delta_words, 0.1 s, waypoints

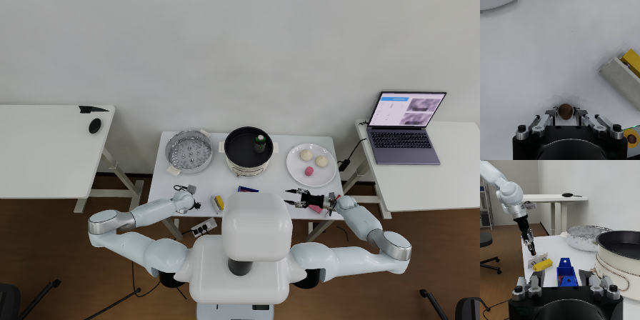R 260 1265 521, -93 26 27, 28 0 96, 56. L -234 1446 528, 7 97 25, 96 0 -27, 24. Camera 1465, 1 86 50, 100 -1 0

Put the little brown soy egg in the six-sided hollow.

R right 0 tipaway 0 open 1 L left 1 tipaway 0 close 3
